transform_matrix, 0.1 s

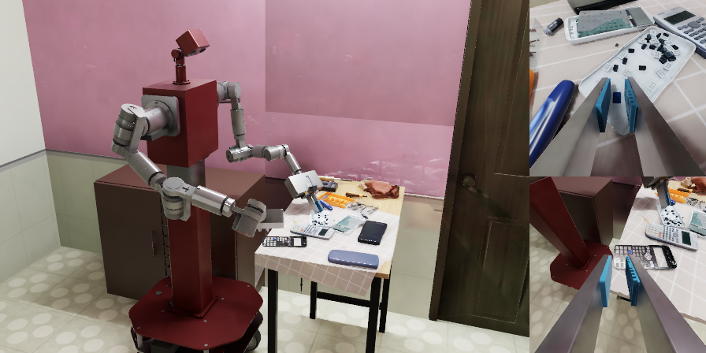R 423 -238 99, -21 76 -61, 95 30 4, 16. L 517 154 19, 63 -41 -66, -54 -84 0, 15. Camera 956 -1674 842, -32 88 -34, 94 35 0
right matrix: -0.216 0.954 -0.209 0.423 0.577 0.297 0.761 -0.238 0.788 0.044 -0.614 0.099; gripper: 0.016
left matrix: 0.555 -0.544 0.630 0.517 -0.360 -0.839 -0.407 0.154 0.750 -0.001 -0.662 0.019; gripper: 0.015

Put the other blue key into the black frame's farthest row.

right matrix: -0.211 0.955 -0.208 0.425 0.582 0.294 0.758 -0.239 0.785 0.039 -0.618 0.098; gripper: 0.014
left gripper: 0.000
